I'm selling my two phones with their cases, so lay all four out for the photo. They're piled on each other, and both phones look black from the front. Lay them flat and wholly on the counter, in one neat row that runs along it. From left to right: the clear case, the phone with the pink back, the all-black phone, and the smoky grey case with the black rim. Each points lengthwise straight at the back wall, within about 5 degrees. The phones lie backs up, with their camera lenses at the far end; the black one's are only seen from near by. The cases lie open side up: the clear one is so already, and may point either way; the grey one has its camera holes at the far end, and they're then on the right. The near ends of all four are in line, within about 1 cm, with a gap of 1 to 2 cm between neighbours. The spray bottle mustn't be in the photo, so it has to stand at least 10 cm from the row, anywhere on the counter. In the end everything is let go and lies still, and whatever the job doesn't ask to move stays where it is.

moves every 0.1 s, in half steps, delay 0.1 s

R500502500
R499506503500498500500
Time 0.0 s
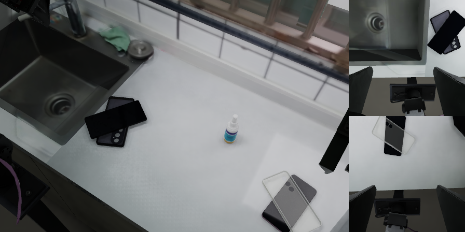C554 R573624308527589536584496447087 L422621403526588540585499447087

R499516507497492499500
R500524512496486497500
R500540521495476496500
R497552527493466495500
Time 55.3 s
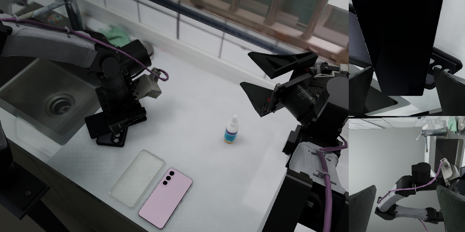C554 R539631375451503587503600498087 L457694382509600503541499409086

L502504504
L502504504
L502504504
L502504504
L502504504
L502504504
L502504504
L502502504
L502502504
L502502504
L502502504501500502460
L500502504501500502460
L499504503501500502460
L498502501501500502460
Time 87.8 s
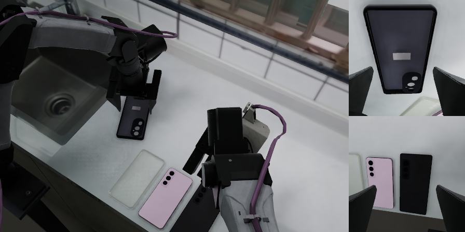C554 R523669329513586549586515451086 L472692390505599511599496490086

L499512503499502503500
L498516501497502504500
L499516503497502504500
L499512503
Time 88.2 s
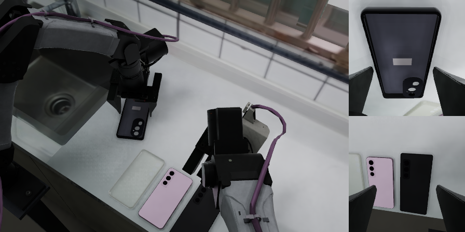C554 R523669329512586549586515451086 L472695390503599510599498490086

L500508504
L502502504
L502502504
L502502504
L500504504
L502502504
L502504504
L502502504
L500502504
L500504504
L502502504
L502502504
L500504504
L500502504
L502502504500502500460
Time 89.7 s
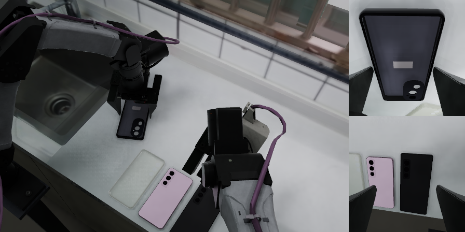C554 R523669329512586549586515452086 L471696390502600509600499490086

L502502504500502500460
L502502504498502501460
L502502504498502501460
L502502504500502500460
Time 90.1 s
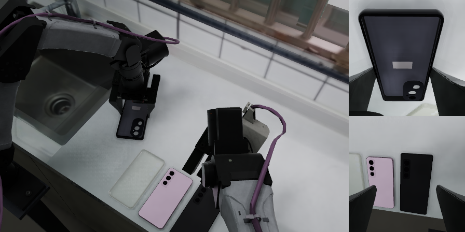C554 R523669329512586549586515452086 L471696390502599510600499490077

L502490504501502497490
L501476502
L502464504503502494490
L502452504506502490490
L506432506508502486490
L506414503513504482490
L510408501514508476490
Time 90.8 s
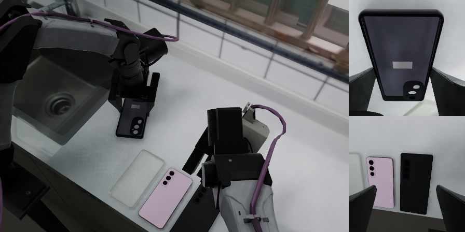C554 R523669329512586549586515452086 L471693390504599511599497490077

L511410499515514473490
L517422493513522470490
L520430487511530466490
L522438479510538465490
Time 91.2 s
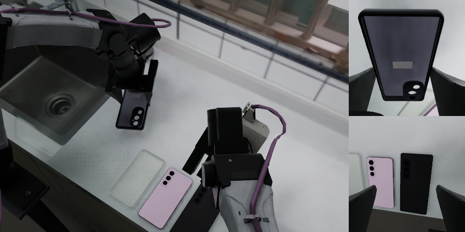C554 R523669329512586549586515452086 L473683391517597519598486485077

L524440473512542464490
L526440472511546462490
L525440470511548462490
L524438469513548461490
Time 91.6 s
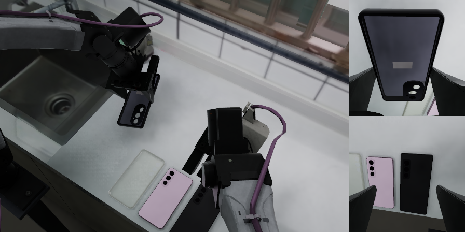C554 R523669329512586549586515452086 L477677389537591521590471468077

L524434469513548461490
L522432470513548461490
L524430469514548460490
L523432467514548460490
